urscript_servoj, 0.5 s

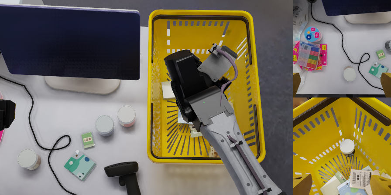R joints 32 108 102 -49 38 53, 453 -148 249, 71 -28 -64, -48 -86 -16, 63. L joints 12 76 97 -83 6 11, 275 350 316, 46 1 -89, 0 -100 -1, 94. Camera 64 -38 1088, 33 4 -94, 12 -99 0
servoj([0.5556, 1.8783, 1.7802, -0.8542, 0.6662, 0.9216]) # right
rq_move(84) # right
servoj([0.2059, 1.3331, 1.6890, -1.4539, 0.0974, 0.1844]) # left
rq_move(0) # left

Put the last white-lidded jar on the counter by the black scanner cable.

servoj([0.4632, 2.2877, 1.9011, -0.7055, 0.7710, 0.9538]) # right
rq_move(87) # right
